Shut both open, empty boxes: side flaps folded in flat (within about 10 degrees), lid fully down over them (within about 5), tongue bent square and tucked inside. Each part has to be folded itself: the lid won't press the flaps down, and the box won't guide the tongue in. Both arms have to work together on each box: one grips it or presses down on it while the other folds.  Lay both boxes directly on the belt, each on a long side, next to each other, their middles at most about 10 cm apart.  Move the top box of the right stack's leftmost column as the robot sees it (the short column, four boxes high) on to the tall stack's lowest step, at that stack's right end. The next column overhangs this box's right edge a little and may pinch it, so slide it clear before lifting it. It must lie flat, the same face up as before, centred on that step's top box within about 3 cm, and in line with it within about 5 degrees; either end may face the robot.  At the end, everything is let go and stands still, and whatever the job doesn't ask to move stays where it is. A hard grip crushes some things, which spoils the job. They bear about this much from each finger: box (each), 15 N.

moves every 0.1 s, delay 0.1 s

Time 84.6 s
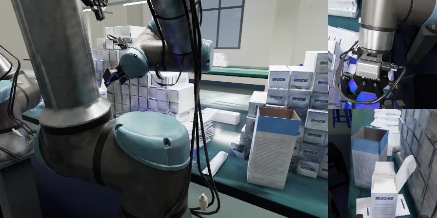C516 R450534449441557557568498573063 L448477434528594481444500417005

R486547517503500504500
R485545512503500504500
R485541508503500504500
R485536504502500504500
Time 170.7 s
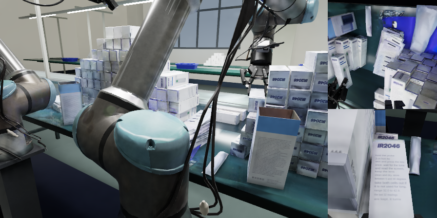C516 R583542435476582448409500541048 L460468436562578509429550549005

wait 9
R497496502
R494493505
R484481513
R474470522
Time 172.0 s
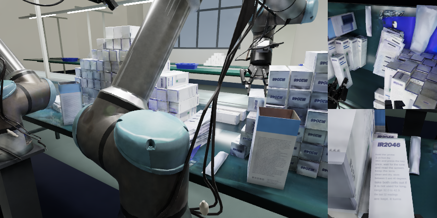C516 R582541435476582448409500541048 L460468436562578509429550549005

R466456528
R460445532
R467454525
R477466517
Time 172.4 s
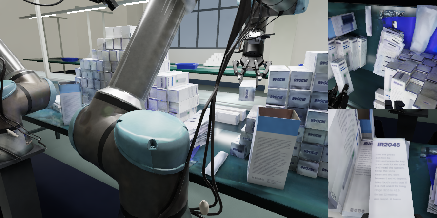C516 R576532441476582448409500541048 L460468436562578509429550549005

R486480510
R493489505
R496494502
R498497501
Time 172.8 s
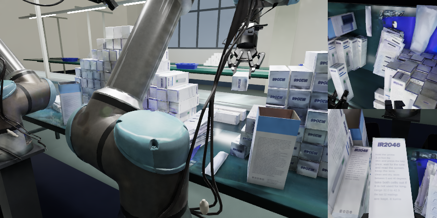C516 R571526445476582448409500541048 L460468436562578509429550549005

hold
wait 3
R489500507500502499500
R460500525501506499500
R422499546501512499500
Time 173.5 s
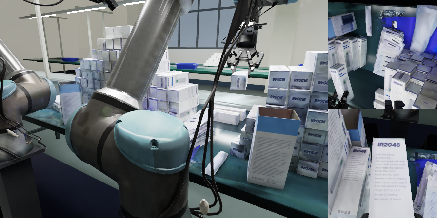C516 R570526445476582448409500541048 L460468436562578509429550549005

R387496561501517500500
R402497552500515500500
R396496550499516501500
R413496539499513501500
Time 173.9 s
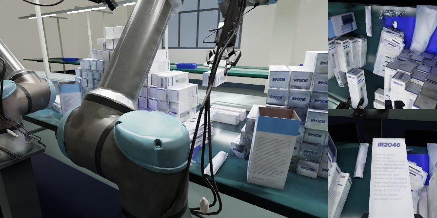C516 R549525458471583452414500551048 L460468436562578509429550549005

R436497527499510501500
R458498517499506500500
R477499509499503500500
R489500505
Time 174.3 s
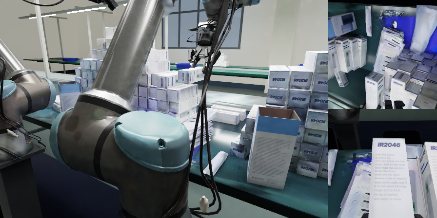C516 R532524465466582454419500559048 L460468436562578509429550549005

R495501502
R498501501
hold
hold
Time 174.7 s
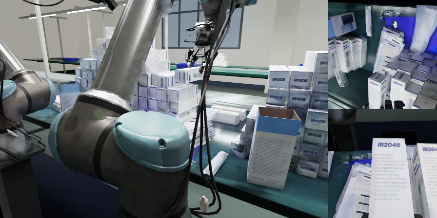C516 R530524466466582454420500559048 L460468436562578509429550549005

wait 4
R500502500
R499504499
R499506499
R498507499
R498506499
R498505500
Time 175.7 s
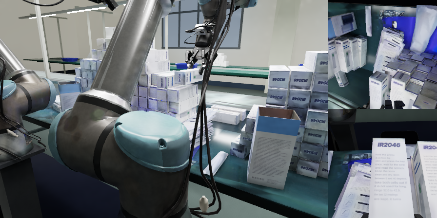C516 R530525466466582453420500559048 L460468436562578509429550549005

R497504500
R497503500
R497503500
R497503500
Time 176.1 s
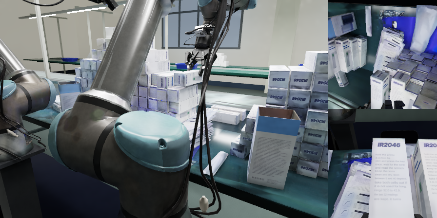C516 R530527466466582453419500559048 L460468436562578509429550549005

R497503500
R498502500
R498502499
R498502499
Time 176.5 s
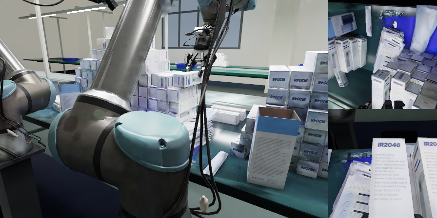C516 R529528466466582453419500559048 L460468436562578509429550549005

R497502499
R497502500
R497502500
R498502500
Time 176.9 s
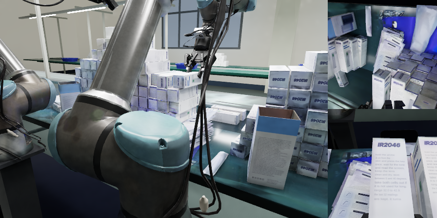C516 R529529466466582453419500559048 L460468436562578509429550549005

R498501500
hold
hold
hold
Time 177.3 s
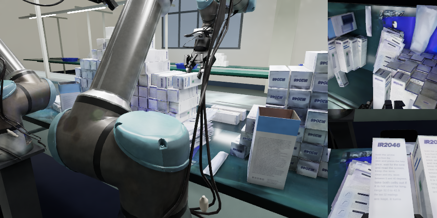C516 R528529466466582454419500559048 L460468436562578509429550549005

R499499500
R499500500
R500501500
R500502500
R500502500
R500503500
R500503500
R500503500
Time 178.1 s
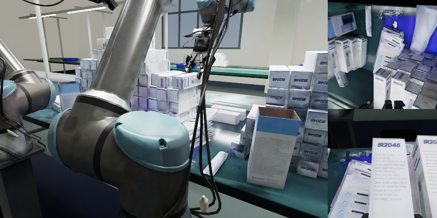C516 R528530466466582454420500559048 L460468436562578509429550549005

R501503500
R500500500
hold
R500499500
R501498499
R501497499
R501498499
R501498499500500500505
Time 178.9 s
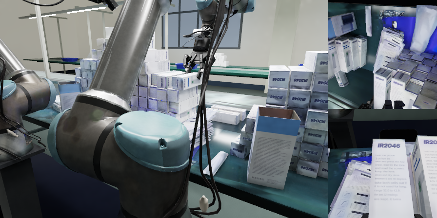C516 R528530466466582454420500559048 L460468436562578509429550549005

R502499499500500500505
R502499499500500500505
R502499499500500500505
R502500499
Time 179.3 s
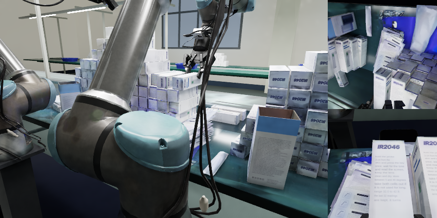C516 R528529465466582454420500559052 L460468436562578509429550549005

hold
hold
hold
R502486502
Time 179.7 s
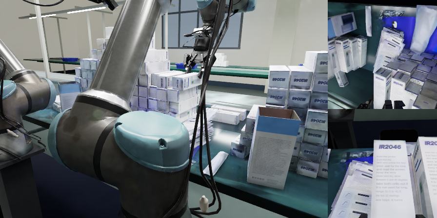C516 R529529465466582454420500559053 L460468436562578509429550549005

R503472505
R506459504505500497500
R508452502509500494500
R510448498514500491500
R510443495518501488500
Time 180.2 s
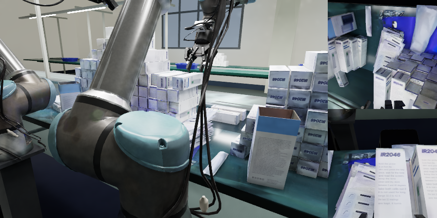C516 R530521466467584456420500559053 L460468436562578509429550549005

R508456495515501490500
R505470496511501493500
R503483498507500496500
R502492499503500498500
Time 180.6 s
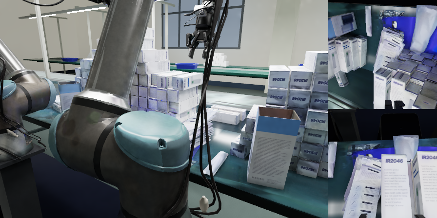C516 R532510465475591467420499560053 L460468436562578509429550549005

R501496500
hold
hold
hold
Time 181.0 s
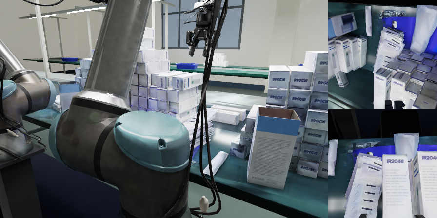C516 R532508464476592469420499560053 L460468436562578509429550549005

hold
R500500500500500500535 L500500500500500500540
R499501500500500500535 L500500500500500500540
R499501500500500500535 L500500500500500500540
R499501500500500500535 L500500500500500500540
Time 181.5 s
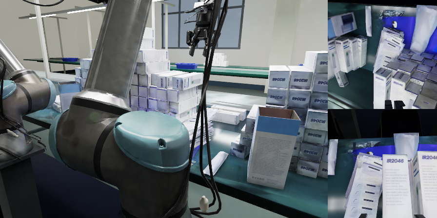C516 R532508465476592469420499560058 L460468436562578509429550549013

R499501500500500500526 L500500500500500500540
R499501500500500500510 L500500500500500500540
L500500500500500500540
L500500500500500500540
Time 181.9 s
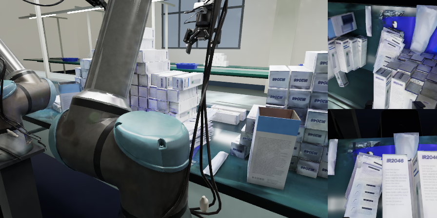C516 R532508465476592469420499560088 L460468436562578509429550549052

L500500500500500500528
L500500500500500500512
hold
hold
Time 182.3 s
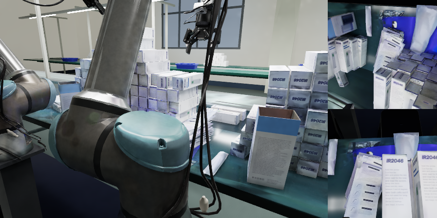C516 R532508465476592469420499560088 L460468436562578509429550549086

hold
hold
hold
hold
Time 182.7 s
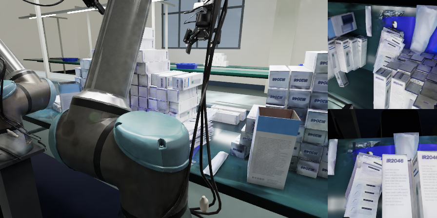C516 R532508465476592469420499560088 L460468436562578509429550549087

hold
hold
hold
hold
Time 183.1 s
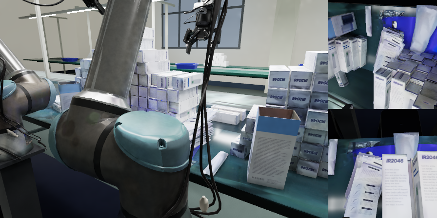C516 R532508465476592469420499560088 L460468436562578509429550549087

hold
hold
hold
hold
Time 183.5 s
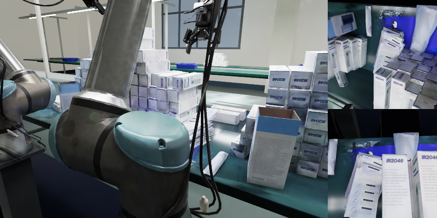C516 R532508465476592469420499560088 L460468436562578509429550549087

done
